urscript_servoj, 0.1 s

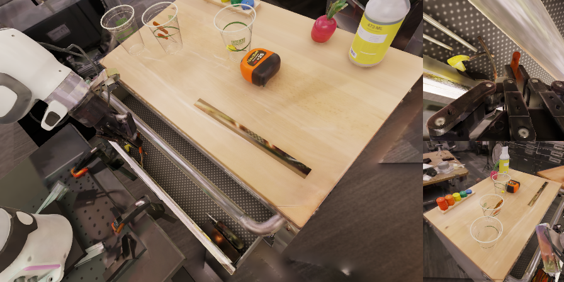R joints -45 -78 115 -160 83 128 125, 302 54 -60, 15 -45 -88, 63 -64 43, 9. Camera 320 -372 451, 20 46 -86, 71 -68 -20
servoj([-0.7940, -1.3550, 2.0077, -2.7942, 1.4469, 2.2425, 2.1764])
rq_move(229)

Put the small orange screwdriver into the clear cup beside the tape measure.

servoj([-0.7905, -1.3663, 2.0099, -2.7930, 1.4454, 2.2397, 2.1774])
rq_move(255)
